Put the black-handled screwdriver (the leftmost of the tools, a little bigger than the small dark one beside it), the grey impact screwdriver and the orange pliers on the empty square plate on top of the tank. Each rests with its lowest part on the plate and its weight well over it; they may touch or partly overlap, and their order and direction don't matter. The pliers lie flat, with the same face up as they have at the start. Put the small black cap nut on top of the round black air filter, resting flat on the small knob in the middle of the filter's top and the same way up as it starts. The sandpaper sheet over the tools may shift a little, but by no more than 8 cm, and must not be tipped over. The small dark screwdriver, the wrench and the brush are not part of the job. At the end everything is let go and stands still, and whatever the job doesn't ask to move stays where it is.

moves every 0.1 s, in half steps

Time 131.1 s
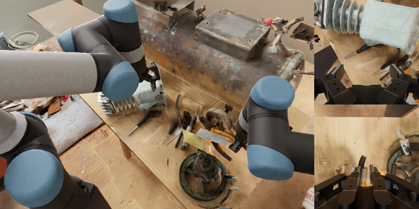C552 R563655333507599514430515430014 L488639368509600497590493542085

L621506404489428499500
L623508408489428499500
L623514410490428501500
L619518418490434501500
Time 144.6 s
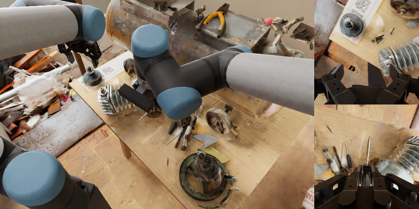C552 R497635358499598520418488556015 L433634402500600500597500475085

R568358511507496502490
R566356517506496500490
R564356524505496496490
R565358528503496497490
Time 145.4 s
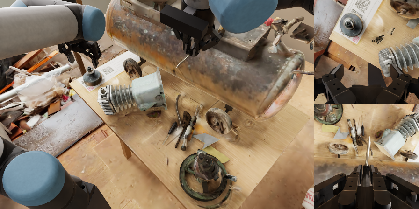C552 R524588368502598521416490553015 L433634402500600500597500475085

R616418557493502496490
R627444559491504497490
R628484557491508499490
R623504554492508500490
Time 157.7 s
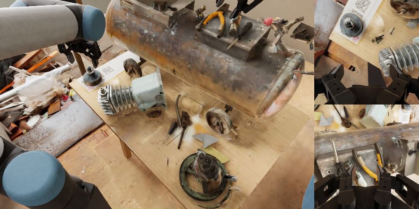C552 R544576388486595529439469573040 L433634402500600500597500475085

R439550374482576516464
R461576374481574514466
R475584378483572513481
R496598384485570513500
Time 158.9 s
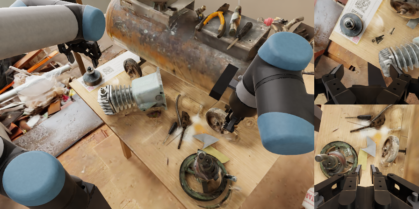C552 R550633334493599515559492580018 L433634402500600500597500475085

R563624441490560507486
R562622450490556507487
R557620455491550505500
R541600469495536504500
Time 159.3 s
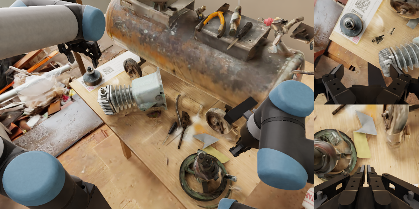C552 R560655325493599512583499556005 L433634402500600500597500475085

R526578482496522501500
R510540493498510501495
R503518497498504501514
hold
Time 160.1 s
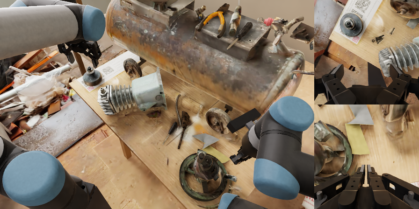C552 R563662323494599511586500550005 L433634402500600500597500475085

hold
hold
hold
hold
R500518500
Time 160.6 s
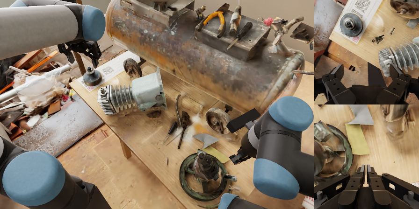C552 R563662323493599511586500550005 L433634402500600500597500475085

R500536500
R500552500
R499552502
R497548503
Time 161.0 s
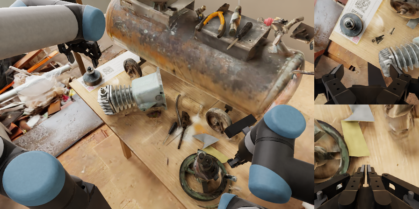C552 R563670324494599511586500550005 L433634402500600500597500475085

R496542501
R494528506
R490518509499500498495
R490508516501498496514
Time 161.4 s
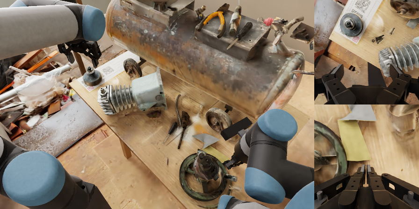C552 R561675325494599511586499550003 L433634402500600500597500475085

R491504519503496495500
R497500524504488493500
R499498525505482490491
R502498527505478488486
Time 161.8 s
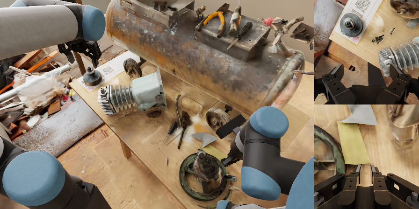C552 R561676329498599513582494557011 L433634402500600500597500475085

R502498527507478489487
R501498529507476489500
R500498527508476491500
R498498528507476489500
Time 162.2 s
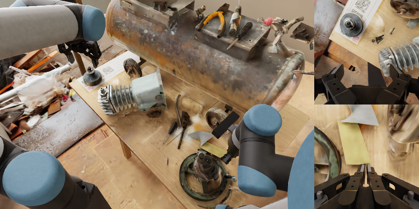C552 R561675334502598518572487568005 L433634402500600500597500475085

R497498526508478491495
R496498526510478491514
R496498526508478491500
R497498518505486494500
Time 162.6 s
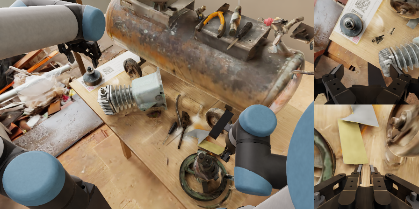C552 R560675338505597523562479576016 L433634402500600500597500475085

R499500509501494498491
R500500500500500500486
R500500500500500500487
hold
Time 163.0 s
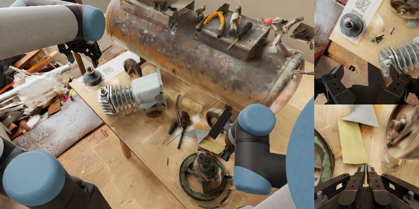C552 R560675339505597523561479576005 L433634402500600500597500475085

hold
hold
R501488498499498498495
R505474494499496496514
R506462492495490491500
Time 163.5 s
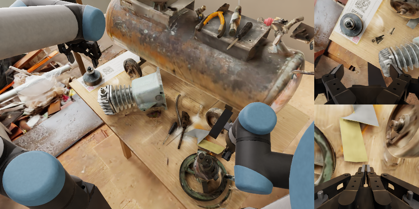C552 R561672338506597522559479578008 L433634402500600500597500475085

R503458491491488486500
R496438487479472473491
R490418482469462461486
R475410495461452453540
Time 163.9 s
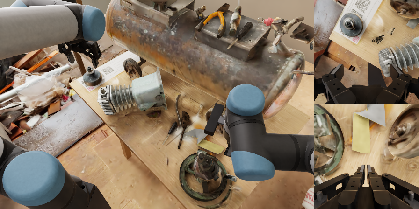C552 R560661335521597510541482590005 L433634402500600500597500475085

R462420507460456452540
R434448539460466452540
R419470556465478452540
R395512574473492454540
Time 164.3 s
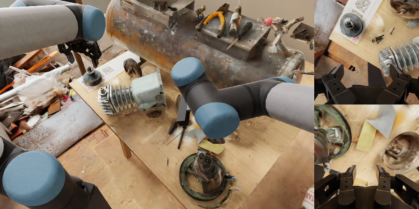C552 R548653341548587494519497598045 L433634402500600500597500475085

R385536575482498455540
R391558567488504462531
R407562558491506465519
R450556534495506478507
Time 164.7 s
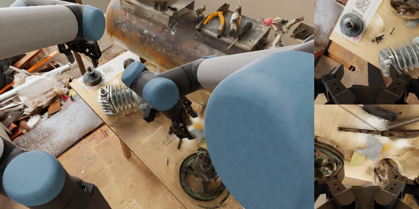C552 R530662353567573486520500598082 L433634402500600500597500475085

R479550521498504486500
R502526506
R499512504
hold
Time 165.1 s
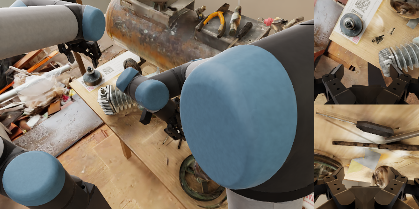C552 R529667354570570485521500598082 L433634402500600500597500475085

hold
R512512498
R524524495
R533534490
R533534490
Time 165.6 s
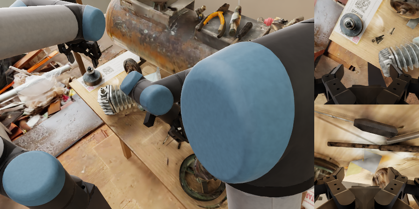C552 R533671354570570485521500598082 L433634402500600500597500475085

R529528491
R525524494
R519518494
R517518495
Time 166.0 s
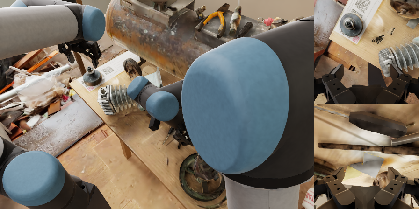C552 R536674353570570485521499598082 L433634402500600500597500475085

R511510495
R507506496
R503504497
R503502497
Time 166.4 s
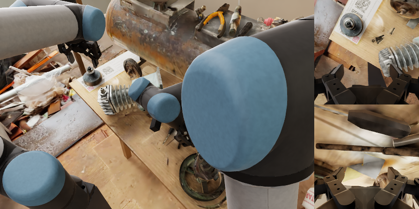C552 R537675353570570485521500598082 L433634402500600500597500475085

R503502497499500498460
R503502497499500498460
R502502499500500500462
R500500500500500500478
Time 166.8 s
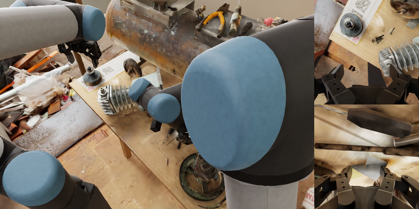C552 R538675353570570485521499598051 L433634402500600500597500475085

R500498500498500501488
R500498500498502501494
R499498498498502501494
R498496501500500500494
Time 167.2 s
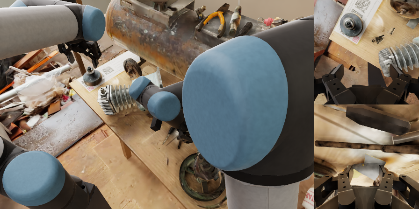C552 R538674353570569484522500598048 L433634402500600500597500475085

hold
hold
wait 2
R498494501
R498490501
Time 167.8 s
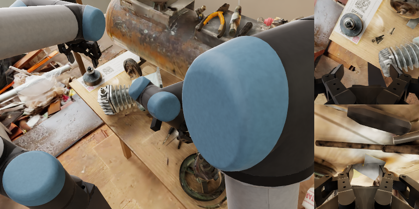C552 R538674352570569484521501598048 L433634402500600500597500475085

R499488502
R499486502
R499490502
R499494502
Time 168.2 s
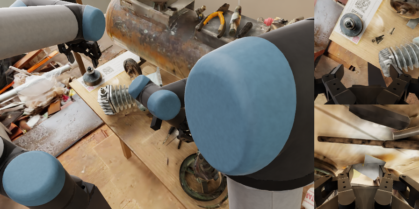C552 R538673352570569484521501598048 L433634402500600500597500475085

R499498502
R499498502
R499498502
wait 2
R496484499
R491472499498496499490
R479456494489488499490
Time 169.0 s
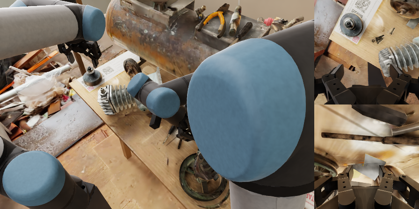C552 R537669352571569484520501598048 L433634402500600500597500475085

R472450490480478498490
R458446486465466496490
R454446485456456494490
R454454485450452494490
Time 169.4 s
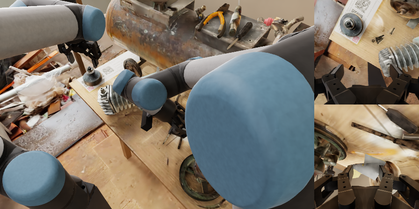C552 R529660350576564486499523597048 L433634402500600500597500475085

R460462487450452494490
R469472488450456492490
R474478491449456490490
R483484493447456491490
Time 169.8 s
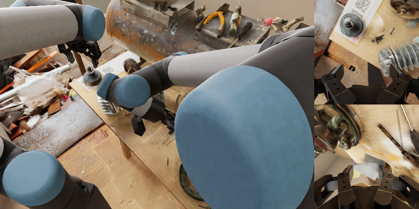C552 R524654348582556489475552582048 L433634402500600500597500475085

R486488494447456491490
R489492493445460492490
R489494493445460490490
R492498494442462488490
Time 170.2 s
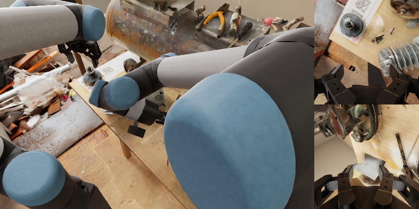C552 R522652347587549493461577551048 L433634402500600500597500475085

R494498495442462488490
R496500495442466488490
R498500494442466488490
R498504494440468487490
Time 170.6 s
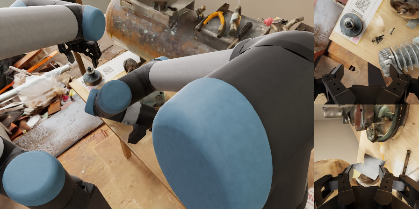C552 R521651346591541496460591511048 L433634402500600500597500475085

R499504496439468485490
R501506496439470485490
R503506495439472485490
R503506495437474484490
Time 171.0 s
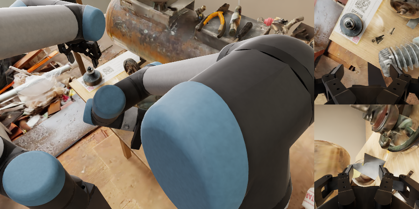C552 R522652345595532499470590469048 L433634402500600500597500475085

R503506497437476484490
R505508496437476484490
R507510496438478483490
R507510496436480482490
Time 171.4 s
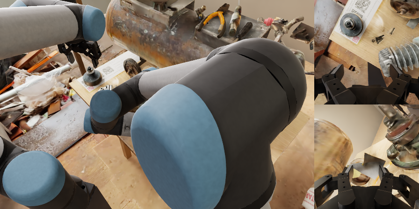C552 R522652344597522503485573433048 L433634402500600500597500475085

R508510498435482480490
R510512497433484481490
R510514497435486480490
R511516495435488480490
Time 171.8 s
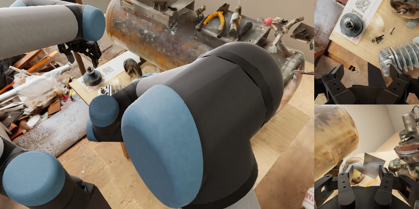C552 R524654344599512505500540409048 L433634402500600500597500475085

R511516495435488480490
R511520495438490481490
R511524495442492482490
R509532495460496487490
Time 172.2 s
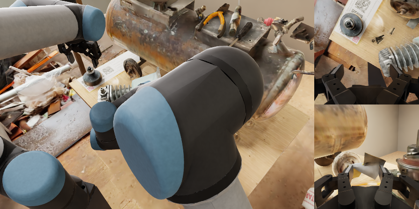C552 R526657343600504508508504400048 L433634402500600500597500475085

R505534496472498492490
R504524499488500495490
R502512499493500496490
R502504499
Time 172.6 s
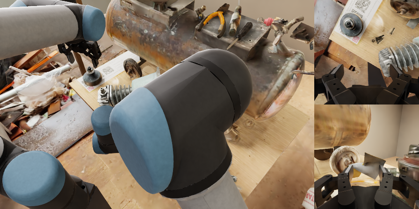C552 R526660343600502508508496400048 L433634402500600500597500475085

R502504499
R502504499
R502504499
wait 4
R495506497
R489510497
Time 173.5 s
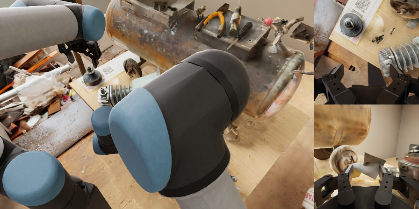C552 R526661343600501508508495400048 L433634402500600500597500475085

R484514496
R483512499
R482512497501500504490
R480512498502500506490
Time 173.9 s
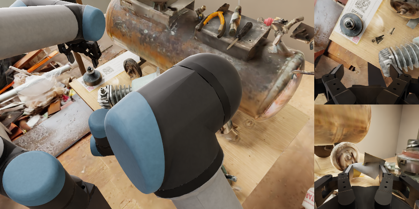C552 R524663342600502508508495400048 L433634402500600500597500475085

R480514496500500508490
R480514498499500511490
R482514497499500511490
R482512497499500511490
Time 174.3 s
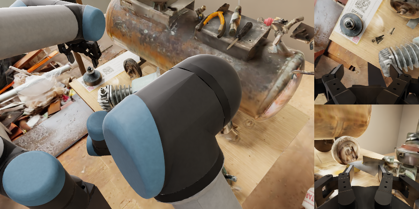C552 R521666342599508508508495400043 L433634402500600500597500475085

R482512495501500510495
R482512497500500513500
R484512496502500512500
R484512496499498511500
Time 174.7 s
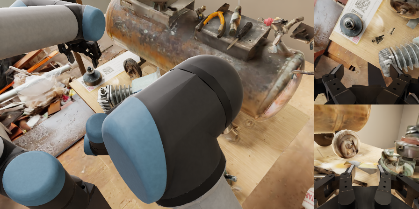C552 R518669342599514508508496400042 L433634402500600500597500475085

R491506497500498506500
R495500497
R498496499
R498496499
R498496499
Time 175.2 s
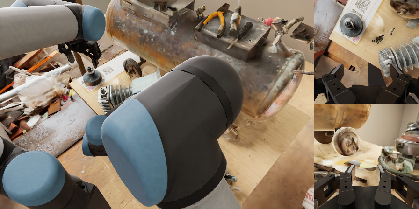C552 R517670341598516508509495401042 L433634402500600500597500475085

R498496499
hold
hold
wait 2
R494480500500500506540
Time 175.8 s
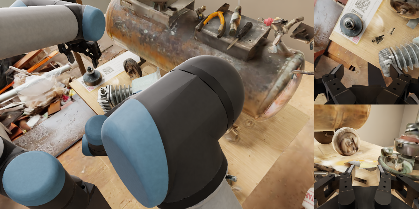C552 R517669341598517508509495401043 L433634402500600500597500475085

R487460500499500511540
R494434502497500537540
R504422505495500560529
R515418508493500580517
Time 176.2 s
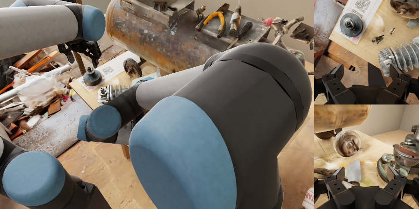C552 R516658342591542508510496401083 L433634402500600500597500475085

R517422509494502581500
R517438507494500569500
R514452506496500556500
R509476503497500530500
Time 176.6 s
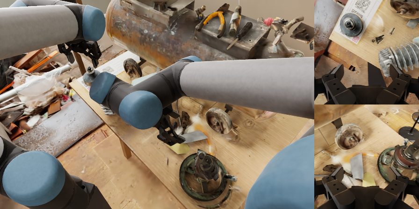C552 R518647343566575506512497401085 L433634402500600500597500475085

R506492500498502513500
hold
hold
hold
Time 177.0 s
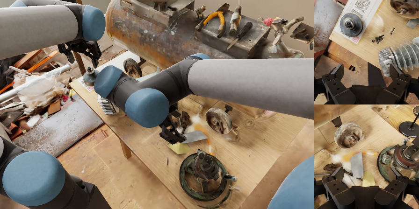C552 R519646343564577505511497401085 L433634402500600500597500475085

hold
hold
hold
hold
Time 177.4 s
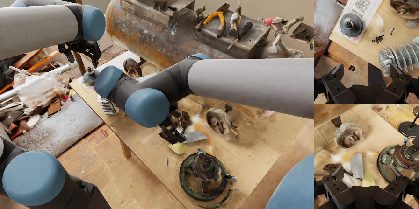C552 R519646343564577505511497401085 L433634402500600500597500475085

hold
hold
hold
hold
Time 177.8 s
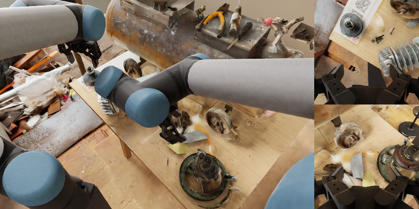C552 R519647343564577505511497401085 L433634402500600500597500475085

hold
hold
hold
hold
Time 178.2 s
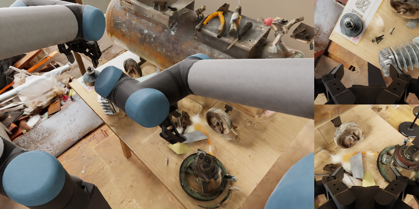C552 R519647343564577505511497401085 L433634402500600500597500475085

done
